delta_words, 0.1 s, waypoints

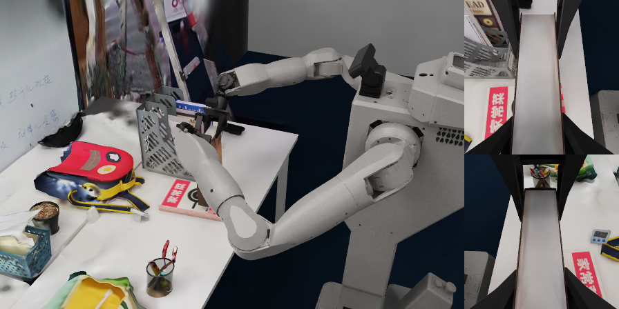R -79 1035 1650, -26 60 -76, -95 0 33, 42. L -106 1041 1572, 25 68 69, 94 0 -33, 42. Base. Camera 1360, 0 56 83, 100 0 0

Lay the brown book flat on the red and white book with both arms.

R right 8 up 3 near 2 tipaway 2 tipleft 7 close 42 L right 8 up 4 near 2 tipaway 2 tipleft 7 close 42 B500500501
